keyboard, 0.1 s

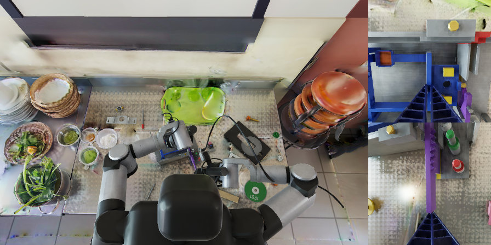R 90 1125 218, -43 87 23, 88 35 31, 0. L -22 1122 377, -9 97 23, 94 1 34, 7. Camera 1171, 2 91 41, 100 -2 0

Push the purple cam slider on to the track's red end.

R> f1 s1 L> x7
